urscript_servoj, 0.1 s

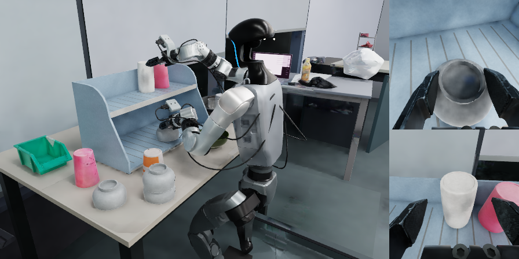R joints -100 -26 31 24 92 49 -66, 455 -26 336, 95 2 -30, 3 -100 0, 83. L joints -40 19 -28 -14 -54 51 42, 374 9 82, 84 -27 -47, -31 -95 0, 56. Camera -343 922 528, 49 -78 -37, -85 -53 0
servoj([-1.7425, -0.4563, 0.5379, 0.4193, 1.6058, 0.8600, -1.1442]) # right
rq_move(1) # right
servoj([-0.6945, 0.3274, -0.4899, -0.2412, -0.9387, 0.8948, 0.7328]) # left
rq_move(85) # left

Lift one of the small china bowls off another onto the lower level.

rq_move(0) # right
servoj([-0.7104, 0.3004, -0.5288, -0.2142, -0.9017, 0.8588, 0.7227]) # left
rq_move(140) # left
